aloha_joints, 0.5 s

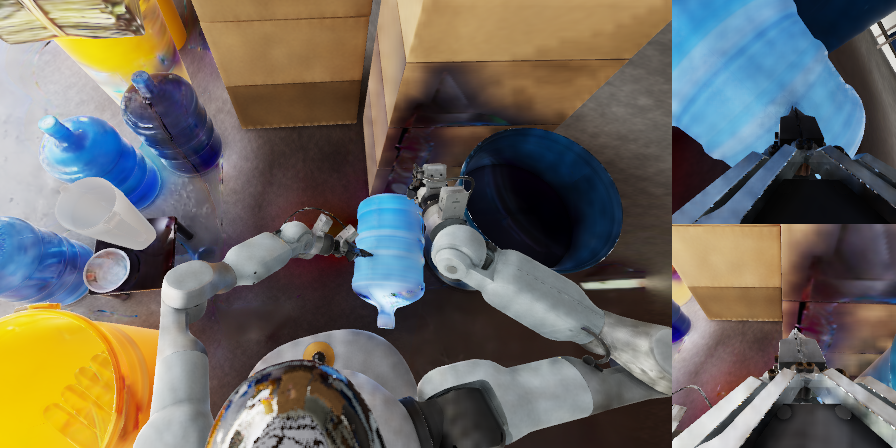R joints -86 3 55 136 108 -17 55, 507 -338 632, 88 -11 -46, -12 -99 0, 0. L joints -3 -83 81 -56 -91 18 34, 392 -241 255, -23 -81 -54, -77 -19 60, 0. Camera 141 -37 1352, 33 -9 -94, -22 -98 2
[-0.060, -1.453, 1.411, -0.976, -1.583, 0.317, 0.599, 0.00, -1.507, 0.047, 0.967, 2.375, 1.882, -0.289, 0.953, 0.00]

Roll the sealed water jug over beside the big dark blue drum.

[-0.061, -1.454, 1.407, -0.977, -1.585, 0.326, 0.590, 0.00, -1.507, 0.047, 0.967, 2.375, 1.882, -0.289, 0.953, 0.00]
